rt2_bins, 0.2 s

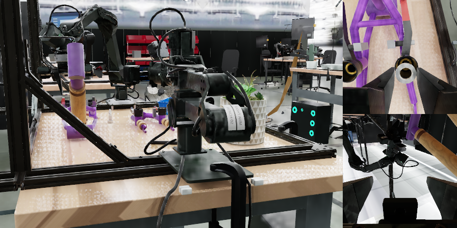R -79 -240 211, -49 87 2, -87 -49 -1, 80. L -256 72 130, -5 -51 -86, -98 17 -4, 23. Camera -283 -1223 269, 30 94 -17, 95 -30 0

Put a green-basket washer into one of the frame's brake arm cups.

0 128 128 128 128 128 128 0 127 127 126 128 128 128 255
